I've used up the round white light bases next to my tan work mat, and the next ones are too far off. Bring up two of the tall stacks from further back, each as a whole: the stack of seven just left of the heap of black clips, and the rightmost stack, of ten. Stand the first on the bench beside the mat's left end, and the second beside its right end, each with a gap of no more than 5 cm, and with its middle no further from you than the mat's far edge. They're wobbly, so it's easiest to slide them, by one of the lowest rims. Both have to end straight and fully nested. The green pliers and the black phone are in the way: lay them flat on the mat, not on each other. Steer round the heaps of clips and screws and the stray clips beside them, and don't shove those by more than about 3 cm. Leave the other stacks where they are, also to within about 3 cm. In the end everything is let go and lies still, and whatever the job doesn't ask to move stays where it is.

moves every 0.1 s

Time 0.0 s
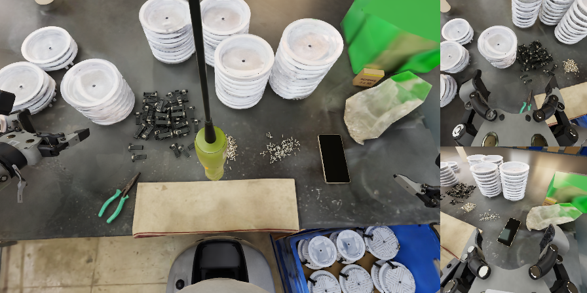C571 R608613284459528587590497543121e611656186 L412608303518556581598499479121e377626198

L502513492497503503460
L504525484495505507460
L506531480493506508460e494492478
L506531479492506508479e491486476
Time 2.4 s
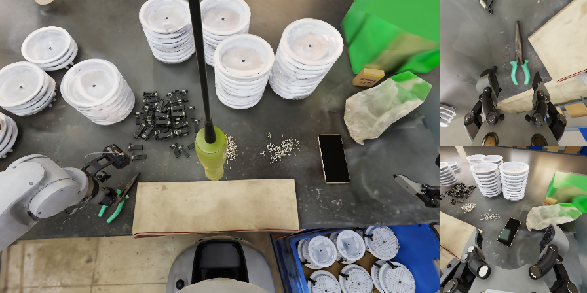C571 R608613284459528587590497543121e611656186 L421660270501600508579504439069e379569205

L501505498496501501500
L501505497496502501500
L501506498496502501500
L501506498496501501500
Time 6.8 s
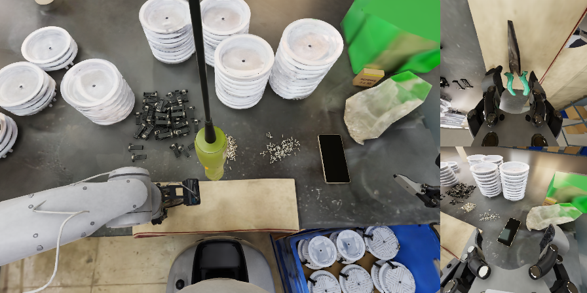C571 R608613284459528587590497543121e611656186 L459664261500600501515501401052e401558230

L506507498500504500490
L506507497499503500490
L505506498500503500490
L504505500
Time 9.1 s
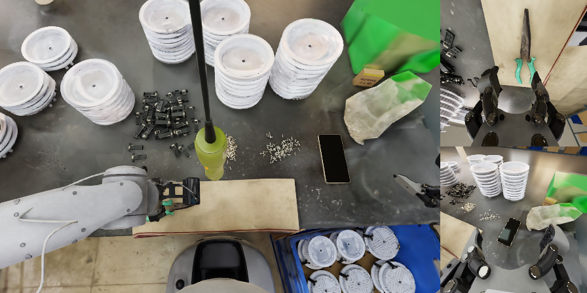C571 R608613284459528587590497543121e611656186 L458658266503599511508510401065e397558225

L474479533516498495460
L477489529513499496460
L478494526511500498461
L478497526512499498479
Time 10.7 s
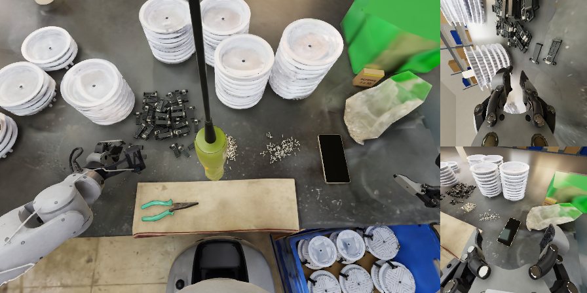C571 R608613284459528587590497543121e611656186 L421654307504556583508582444014e373585199

L475510515517499502500
L475511513516499502500
L477511510515499503500
L479510508513499503500
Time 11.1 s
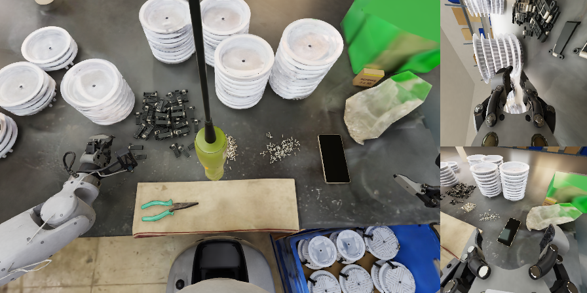C571 R608613284459528587590497543121e611656186 L412655313501535594506594465014e372588201

L486510505509500503500
L488508504508500502500
L489505504508500502500
L490506503506499502500
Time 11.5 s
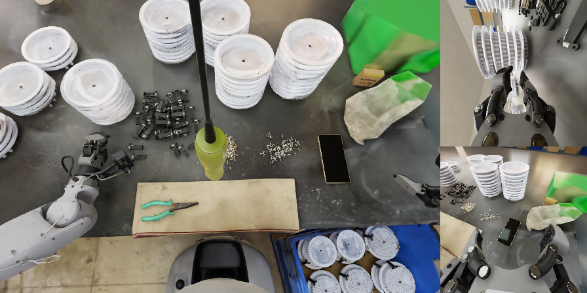C571 R608613284459528587590497543121e611656186 L406657315500520598503598480014e374588206

L492504503505499501500
L495503502504500501500
L494503502504500502500
L494502502504500501500
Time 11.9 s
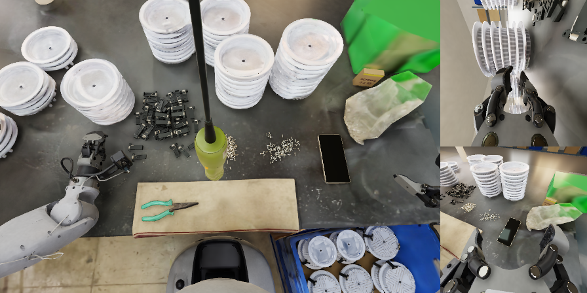C571 R608613284459528587590497543121e611656186 L404657316500512599501599488014e375589210

L494503502504500501500e499510501
L495502502504500501500e498512499
L495502501
L497502500
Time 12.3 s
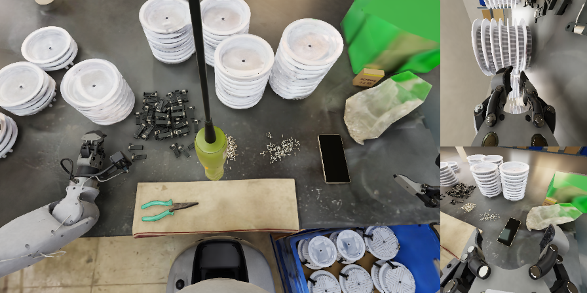C571 R608613284459528587590497543121e611656186 L402658317500508600500600492014e374592210

hold
hold
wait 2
L500503510
L500505518
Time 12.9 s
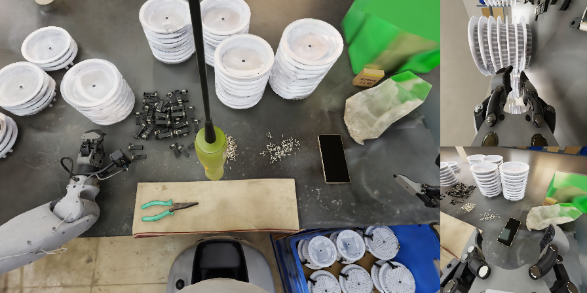C571 R608613284459528587590497543121e611656186 L402658319499508600501600492014e375592213

L503505520
L503505516
L502504512
L502502509e502505504
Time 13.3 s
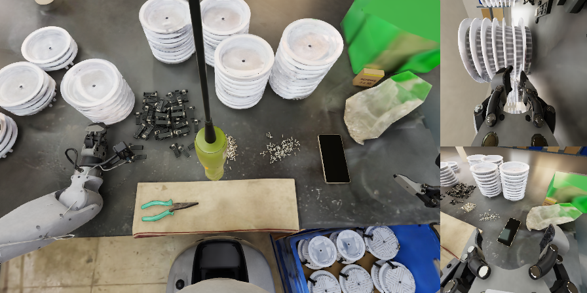C571 R608613284459528587590497543121e611656186 L402660325500508600500600492014e378593219

L501501508e501505502
L501501507
L500501506
L501500506
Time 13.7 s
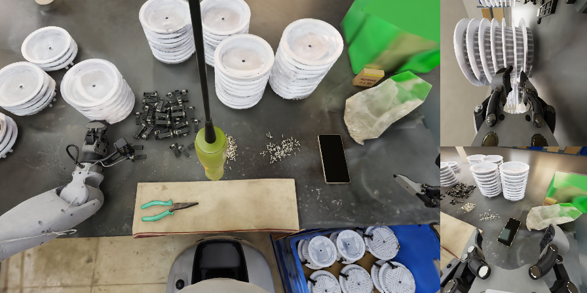C571 R608613284459528587590497543121e611656186 L402660328500508600501600492014e378594220

L501501506
L502501505
L501501503500500500486
L501500501500500500486
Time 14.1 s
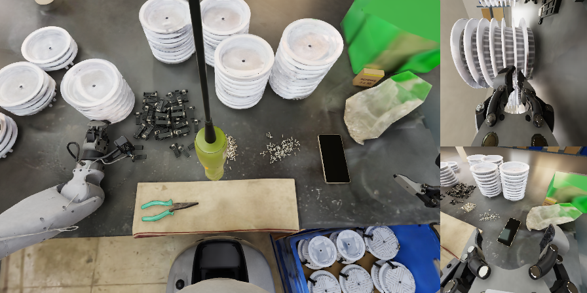C571 R608613284459528587590497543121e611656186 L402660330500508600501600492004e379594221

L501500500500500500495
hold
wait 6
L499502494
L497503487
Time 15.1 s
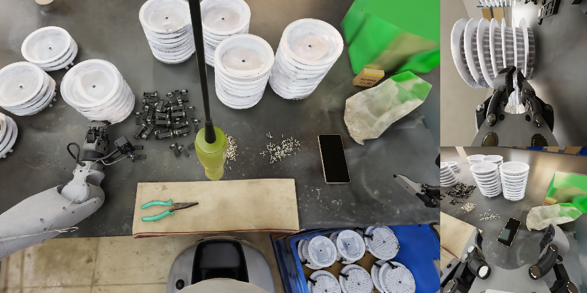C571 R608613284459528587590497543121e611656186 L402660329500507600500600493004e378594220

L494503476
L491503469
L490502465499500500498
L490502463
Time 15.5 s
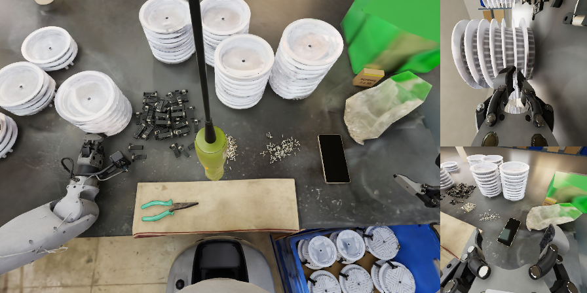C571 R608613284459528587590497543121e611656186 L401660316501507600500600493004e374594209

L491502467
L493503468499500499498
L493502465499501499498
L494502466
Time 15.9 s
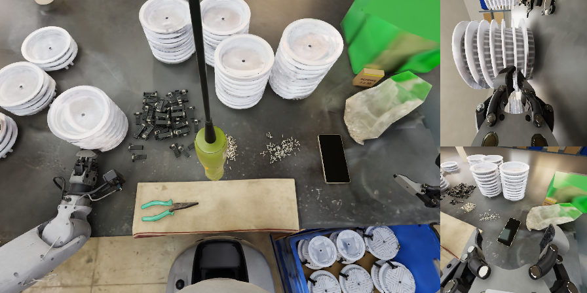C571 R608613284459528587590497543121e611656186 L399660303503508600499600492004e371598191

L494502466500500499498
L495502465500501500498
L495502467500501499498
L496501467500501499498
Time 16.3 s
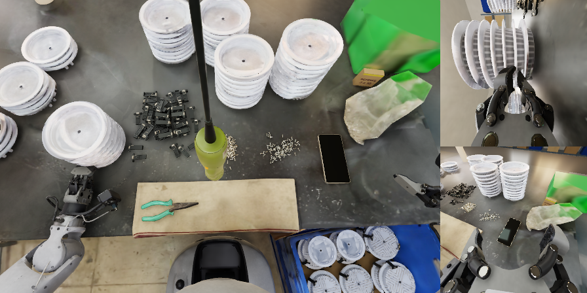C571 R608613284459528587590497543121e611656186 L399660290506507600499600493004e373605169

L497502464499502500498
L498502466
L499502466499502499498e520505456
L501502464499503499498e525506454
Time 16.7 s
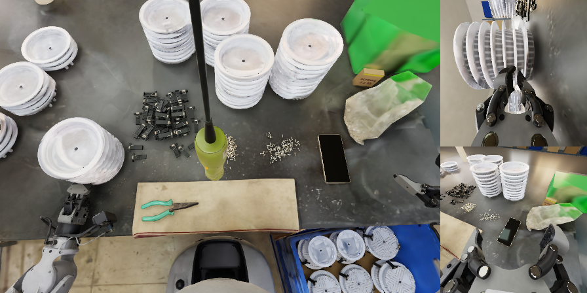C571 R608613284459528587590497543121e611656186 L400660276511508599499600492004e380606152

L500502467500502500498
L500502467500502500498
L503502464499504500498e527498465
L503502467499504500498e531502464
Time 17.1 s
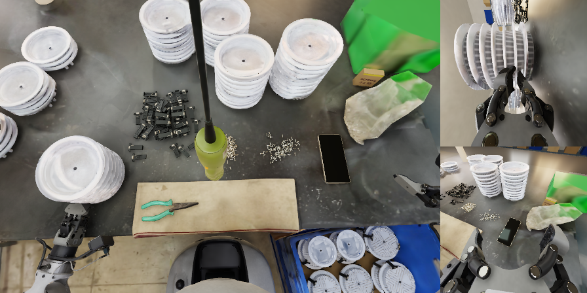C571 R608613284459528587590497543121e611656186 L402660262517508598499600492004e390605139

L502502471500502500498
L502502475500502500498
L503502477e523500480
L502502481499502500498e526507479
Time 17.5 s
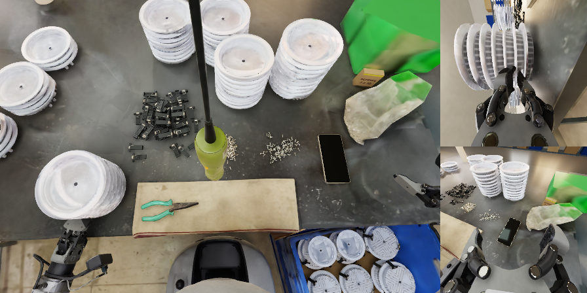C571 R608613284459528587590497543121e611656186 L404660253520508598499600493004e398605131

L500501488
L499501491499501500498
L500502491e519509489
L501502491e524514486
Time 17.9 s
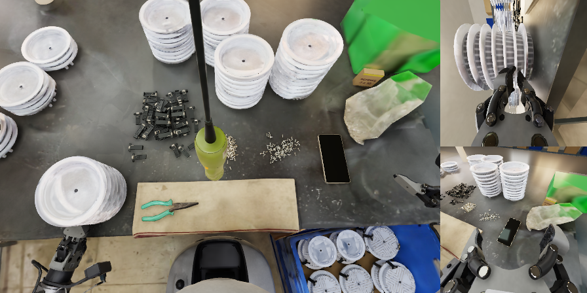C571 R608613284459528587590497543121e611656186 L405660249522508597499600492004e405607126

L500501493500500500498
L500501493
L500501492500501500498e516509493
L501502492e520512491
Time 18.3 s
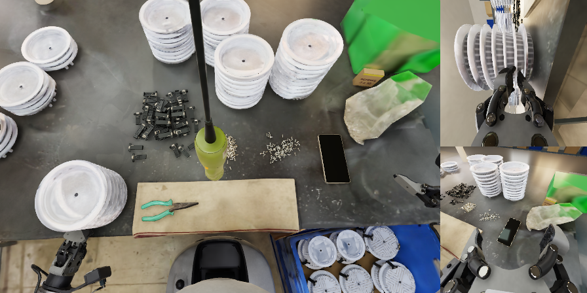C571 R608613284459528587590497543121e611656186 L405660246524508597499600492004e411609124

L499501495
L499501498
L499501499e505504499
L499501499e505504499
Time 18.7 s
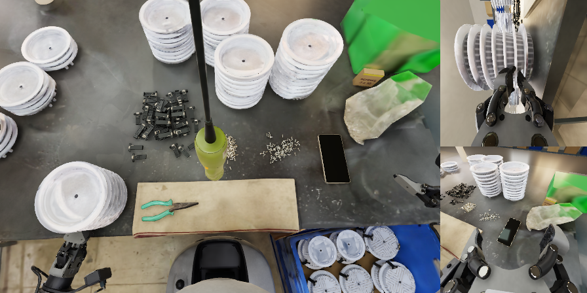C571 R608613284459528587590497543121e611656186 L405660246523508597499600492004e414611123

L499501499
L499502499
L499501499
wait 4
L499500500500501500514
L500498500500501500512
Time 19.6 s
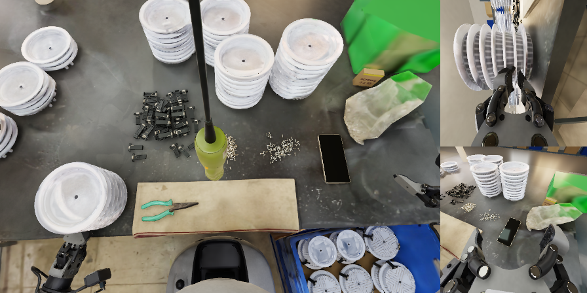C571 R608613284459528587590497543121e611656186 L405661245524508597498600492009e415612122

L498497492500500500508e515503494
L497496484e522502491
L494492481
L495488483
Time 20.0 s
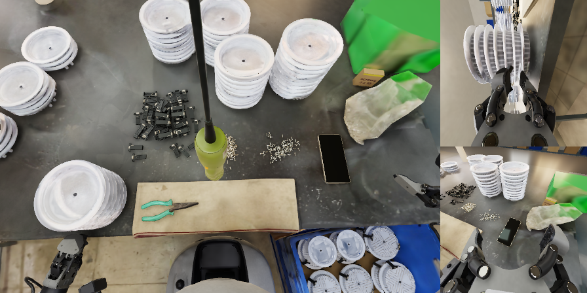C571 R608613284459528587590497543121e611656186 L403660239524509597499600491013e421611120

L496489485e521499493
L498481488501500500540e526501493
L496470490502499500540
L499479494501501501533
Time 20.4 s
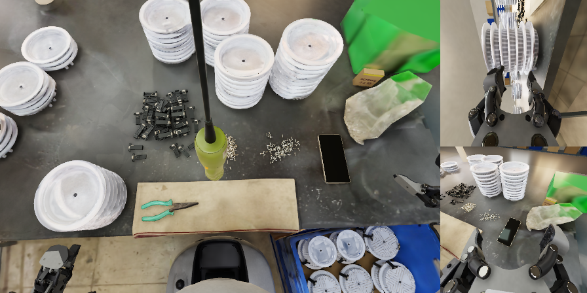C571 R608613284459528587590497543121e611656186 L402653234523508597499600492049e429608117

L501493498500501501515e506500499
L502497501501501500506e505505500
L502496502
L502497502
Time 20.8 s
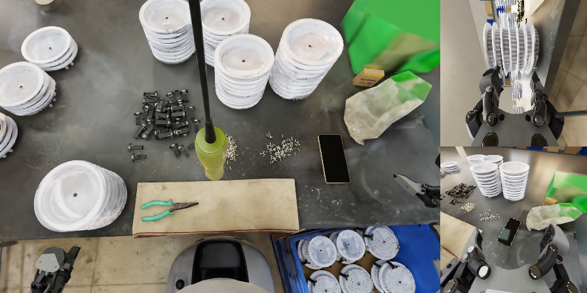C571 R608613284459528587590497543121e611656186 L402652233523509597499600491059e430609117

L502497501
L502498501
L501498501
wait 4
R498507504496502500475
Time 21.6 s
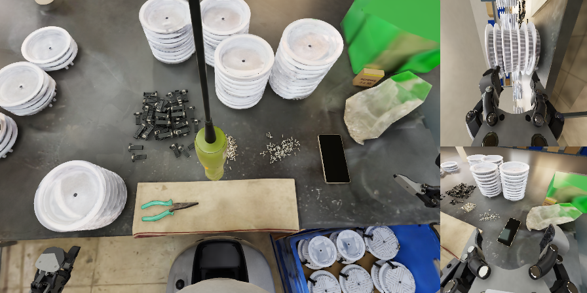C571 R609613285460529587591498542116e612655185 L402651233524508597498600492059e430609117

R495513509492504501475
R491520513487505500485e518479486
R490524514484505499500e526469483
R490528513481505497500
